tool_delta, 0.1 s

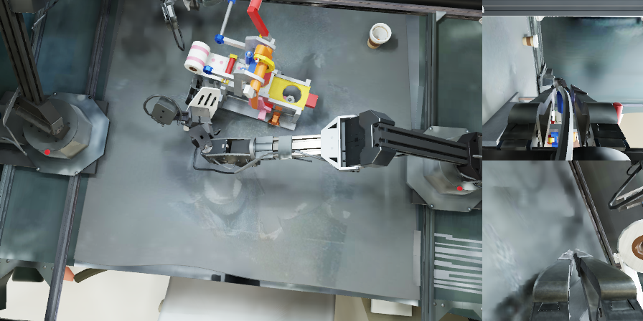R -104 866 368, -22 35 91, 40 -82 41, 0. L -15 754 530, 97 0 -24, 0 -100 0, 15. Camera 919, 1 98 19, 100 -1 0

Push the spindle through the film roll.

R499501504500499500500 L486500511501494500485
